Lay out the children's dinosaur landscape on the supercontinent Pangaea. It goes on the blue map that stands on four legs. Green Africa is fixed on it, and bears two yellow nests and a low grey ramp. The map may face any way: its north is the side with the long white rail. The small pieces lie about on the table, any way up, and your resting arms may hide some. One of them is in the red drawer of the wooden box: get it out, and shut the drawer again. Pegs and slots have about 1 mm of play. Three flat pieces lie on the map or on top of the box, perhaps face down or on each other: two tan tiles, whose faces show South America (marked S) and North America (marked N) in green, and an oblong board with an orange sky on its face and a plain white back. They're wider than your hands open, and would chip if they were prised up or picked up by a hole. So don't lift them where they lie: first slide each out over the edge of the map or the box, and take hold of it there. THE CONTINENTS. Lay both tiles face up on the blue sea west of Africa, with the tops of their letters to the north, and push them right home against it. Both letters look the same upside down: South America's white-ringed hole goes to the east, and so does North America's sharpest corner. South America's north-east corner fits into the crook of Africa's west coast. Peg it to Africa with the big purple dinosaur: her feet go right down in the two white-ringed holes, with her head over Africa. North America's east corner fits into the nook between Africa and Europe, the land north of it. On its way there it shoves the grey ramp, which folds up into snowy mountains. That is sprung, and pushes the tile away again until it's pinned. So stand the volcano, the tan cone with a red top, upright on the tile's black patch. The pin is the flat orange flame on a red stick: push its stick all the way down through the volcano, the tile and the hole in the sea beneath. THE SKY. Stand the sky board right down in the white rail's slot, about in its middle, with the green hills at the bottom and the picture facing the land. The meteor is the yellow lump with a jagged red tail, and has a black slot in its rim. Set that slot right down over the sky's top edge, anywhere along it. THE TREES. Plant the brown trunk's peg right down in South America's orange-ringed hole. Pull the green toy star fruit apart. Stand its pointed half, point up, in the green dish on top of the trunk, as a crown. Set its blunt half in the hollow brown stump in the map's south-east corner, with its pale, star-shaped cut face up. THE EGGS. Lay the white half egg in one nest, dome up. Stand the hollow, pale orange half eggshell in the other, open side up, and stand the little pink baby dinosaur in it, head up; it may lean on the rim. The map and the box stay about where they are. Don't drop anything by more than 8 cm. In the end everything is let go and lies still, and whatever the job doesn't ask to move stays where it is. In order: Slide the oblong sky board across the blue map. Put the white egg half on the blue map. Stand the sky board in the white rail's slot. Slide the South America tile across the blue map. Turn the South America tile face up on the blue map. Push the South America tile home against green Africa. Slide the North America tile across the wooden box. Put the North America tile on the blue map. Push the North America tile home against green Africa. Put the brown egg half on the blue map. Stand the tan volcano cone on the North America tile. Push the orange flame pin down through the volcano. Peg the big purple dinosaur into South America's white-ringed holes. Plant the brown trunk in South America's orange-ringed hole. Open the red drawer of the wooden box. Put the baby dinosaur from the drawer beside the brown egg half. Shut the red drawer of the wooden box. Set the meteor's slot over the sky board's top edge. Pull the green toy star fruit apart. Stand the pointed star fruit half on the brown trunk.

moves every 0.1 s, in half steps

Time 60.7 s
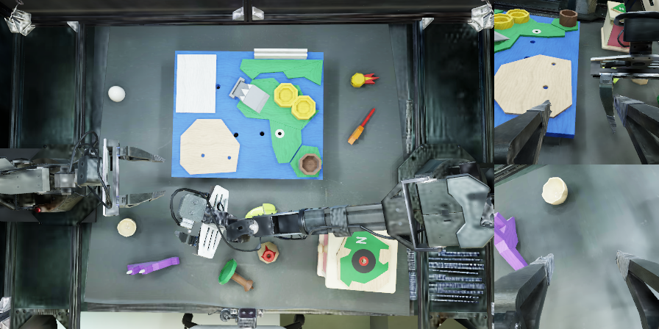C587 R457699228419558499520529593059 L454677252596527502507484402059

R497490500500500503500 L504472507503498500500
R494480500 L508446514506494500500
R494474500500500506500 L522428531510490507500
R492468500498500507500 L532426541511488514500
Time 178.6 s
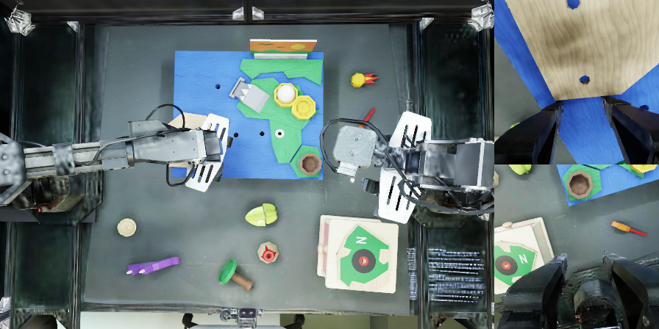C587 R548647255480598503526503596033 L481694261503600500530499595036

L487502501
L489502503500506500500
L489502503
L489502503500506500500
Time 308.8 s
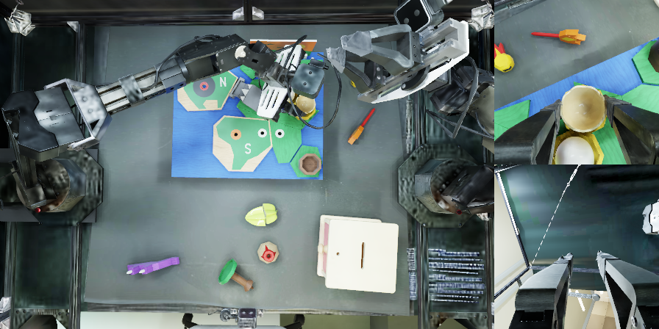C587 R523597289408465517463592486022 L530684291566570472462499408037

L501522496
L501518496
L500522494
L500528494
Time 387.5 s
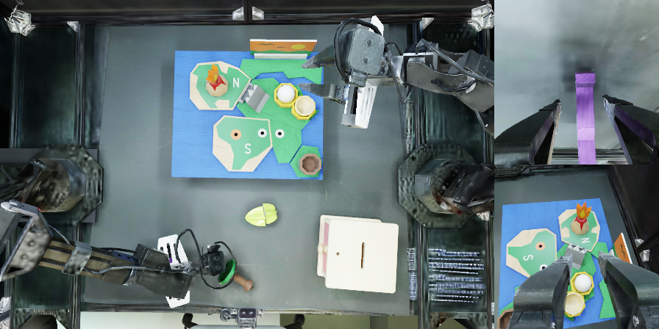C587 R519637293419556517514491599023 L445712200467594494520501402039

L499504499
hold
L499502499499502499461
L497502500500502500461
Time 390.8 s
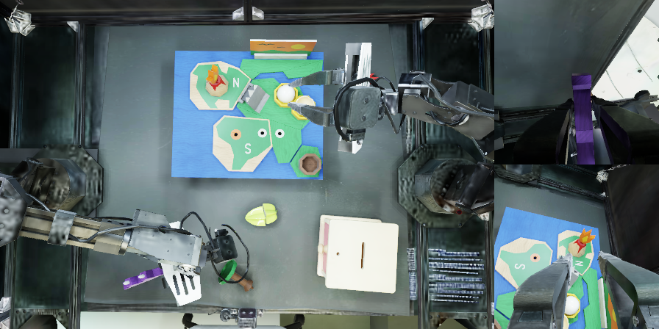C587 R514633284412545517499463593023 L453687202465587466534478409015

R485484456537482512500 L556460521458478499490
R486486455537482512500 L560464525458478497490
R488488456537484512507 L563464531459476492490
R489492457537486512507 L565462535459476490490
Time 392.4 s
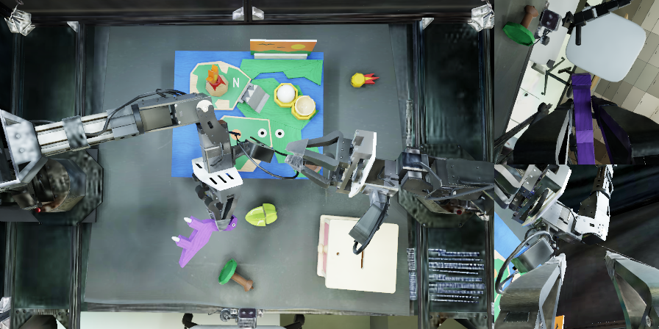C587 R512632259402511515495407536036 L485660229515543411545416468015

R510518479525498506500 L536468560480482480490
R512518480528500506500 L536464563480480477490
R512518480527500505500 L532466558482482479490
R504516482525498506500 L530464565483480477490
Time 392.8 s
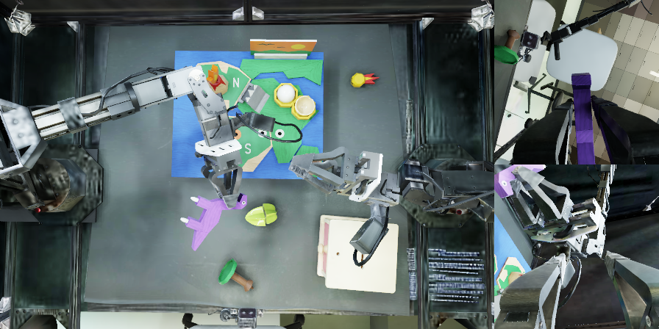C587 R515634256401504515498402519036 L490655239529532410537409480015

R499516482527498507500 L530464568483480477490
R495518483525500506500 L527464565485482476490
R472516488517500503500 L525464571485480476490
R449512497510498502500 L523462572486480474490
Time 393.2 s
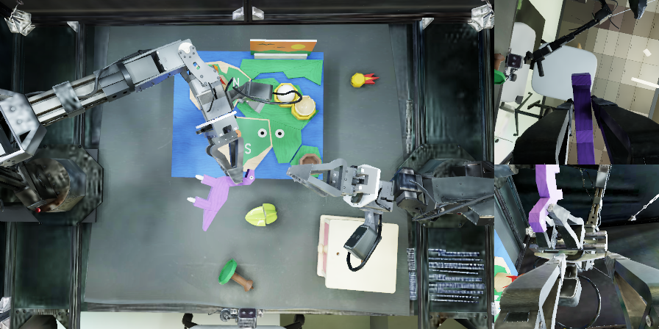C587 R513636253401499514502400507036 L494648250543520412527404491015

R442508503506498500500 L522464571488480476490
R459494507 L519466568489480477490
R479490507 L515470558490482479490
R490490504 L513474551492484480490
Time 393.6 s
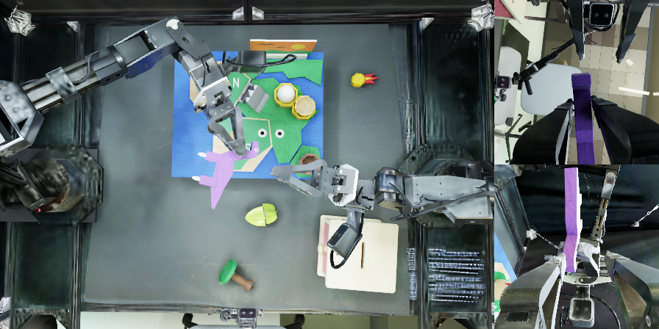C587 R507638253401500513501400504036 L496643260553510416516401498015

R494490503 L515478544493488482490
R493492504 L512482536495490486490
R493492504 L508490526496492490490
R494492503 L514490517496492490490
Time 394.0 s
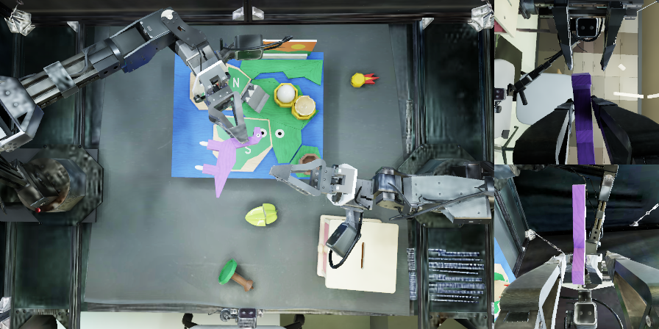C587 R507637253401499513501400504036 L497640264557505418511401501015

R499494501 L518490510496494490490
R499496501 L520490506496494490490
L520490503497494491490
L521490502497494491490
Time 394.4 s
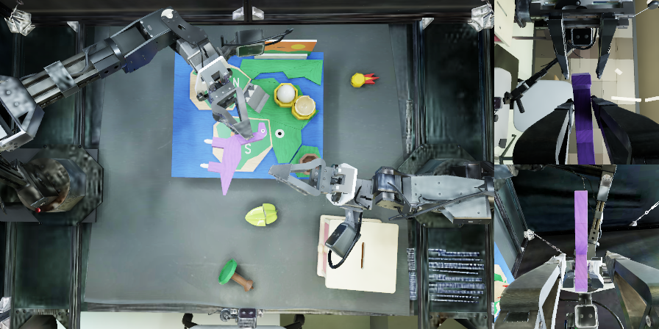C587 R506637254401499514502400504036 L499639266561502421507400503015

L521490499497494491490
L516492496497496491490
L511496497499498493490
L507498499
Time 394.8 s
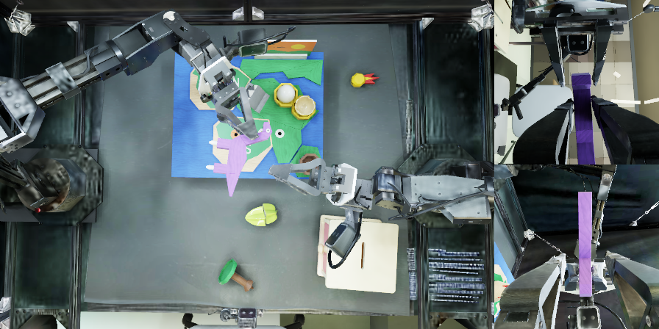C587 R506637254401499514502400505036 L501638265563501422505400503015

L506500500
L506500500
L506500500
L504500499
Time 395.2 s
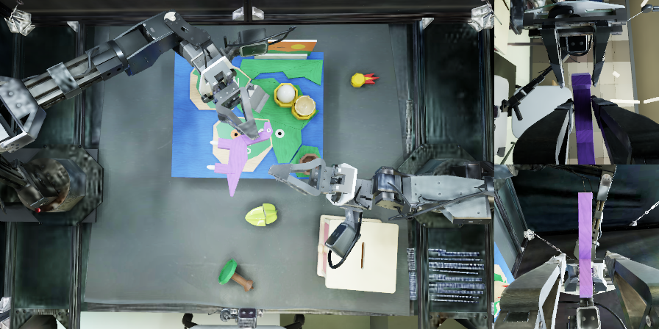C587 R506637254401499514502400505036 L501638265563500422504400504015

hold
hold
hold
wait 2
R482498504
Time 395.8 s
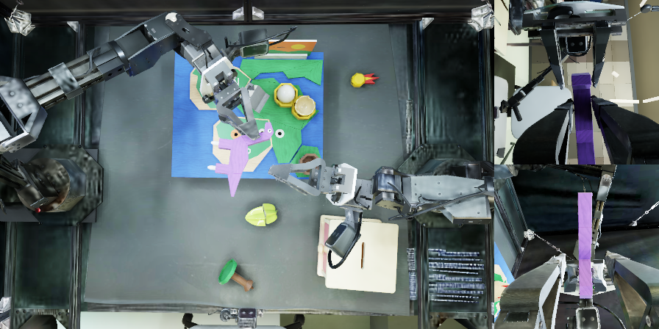C587 R506637254401499514502400504036 L502638265563499422503400504015

R462496507499502501500
R452494511
R453492509497500503500
R465494507
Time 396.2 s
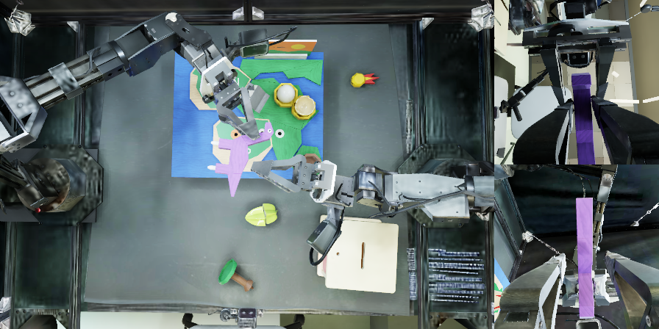C587 R498636255401498514503400506036 L502638265563499422503400504015

R472496505
R475496502
R477498503
R487498501
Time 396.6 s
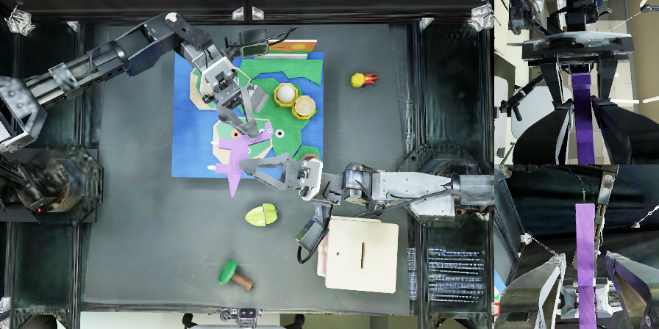C587 R494636256401498514503400506036 L502638265563499422503400504015

R489498503
R487496504
R484496504
R486496503
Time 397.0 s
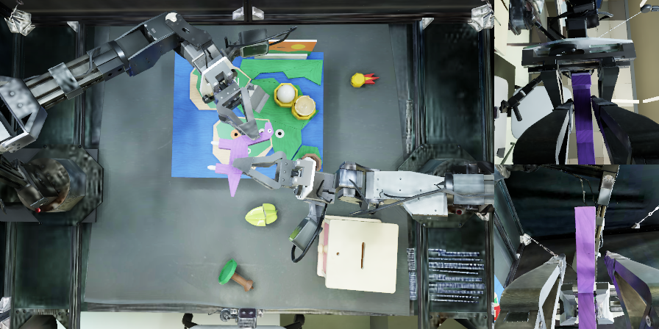C587 R491636256401498514503400506036 L502638265563499422503400504015

R490498501
hold
hold
R501496501
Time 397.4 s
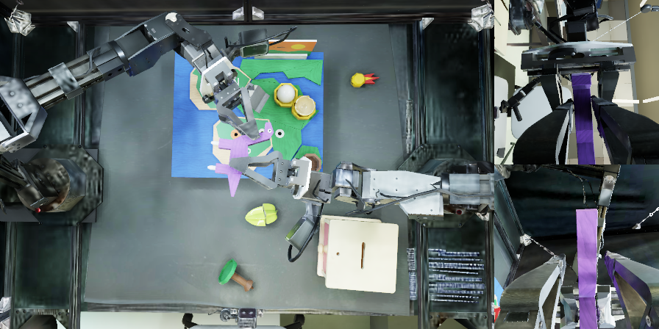C587 R490636256401498514503400506036 L502638265563499422503400504015

R501496501
R500496500500500503464
R501496501500500503464
R501498499500500500477
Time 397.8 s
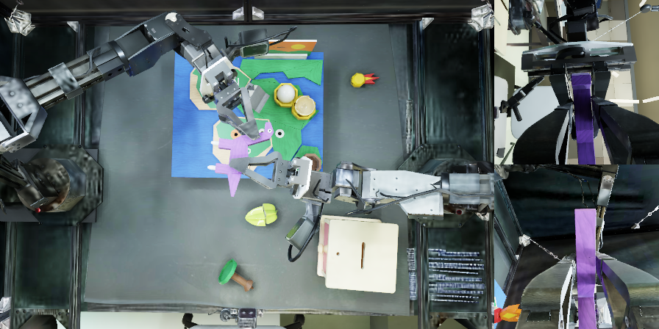C587 R490635256401497514504400506015 L502638265563499422503400504015

R501500499500500500486
R501500499500500500486
R501500499500500500486
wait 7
L499500501500500500518
L499502501499500501518
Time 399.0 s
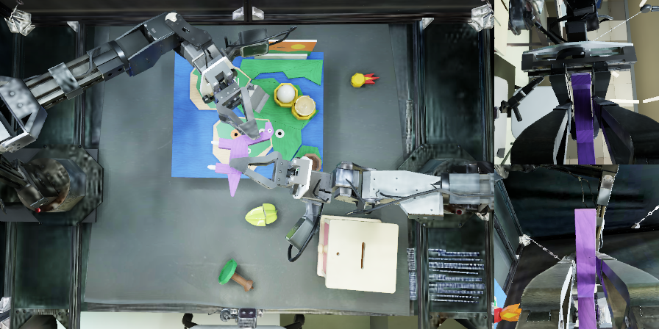C587 R490635256401497514504400506015 L502638265563499422503400504017

L500500500500500500515
hold
hold
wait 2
L491500511
